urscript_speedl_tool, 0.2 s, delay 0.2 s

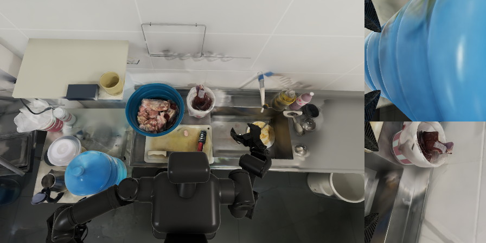R 344 1138 329, -22 58 78, 96 -1 28, 95. L -561 1292 -96, 2 71 71, 100 -2 -1, 91. Camera 1506, 0 96 29, 100 0 0

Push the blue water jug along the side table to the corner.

speedl(in_tool([0.000, 0.000, 0.000, 0.00, 0.00, 0.00]), a=5) # right
rq_move(0) # right
speedl(in_tool([0.000, 0.002, -0.001, 0.00, 0.00, 0.00]), a=5) # left
rq_move(9) # left
